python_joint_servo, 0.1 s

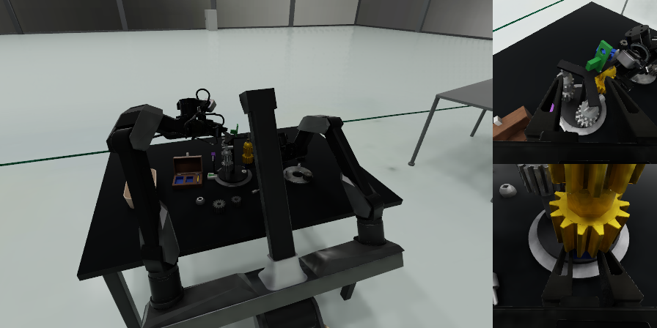R joints 21 112 -63 -39 47 -35, 426 -47 62, 26 92 -28, 96 -27 0, 22. L joints -39 82 -67 -15 -6 19, 412 72 265, 63 -70 -34, -74 -67 0, 44. Camera -512 246 680, 81 -25 -53, -29 -96 0
right.servo_j([0.360, 1.958, -1.099, -0.673, 0.818, -0.606])
right.gripper.move(0.022)
left.servo_j([-0.676, 1.436, -1.171, -0.259, -0.107, 0.331])
left.gripper.move(0.044)

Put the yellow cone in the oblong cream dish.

right.servo_j([0.321, 1.938, -1.053, -0.702, 0.863, -0.623])
right.gripper.move(0.000)
left.servo_j([-0.583, 1.330, -1.093, -0.231, -0.216, 0.346])
left.gripper.move(0.053)
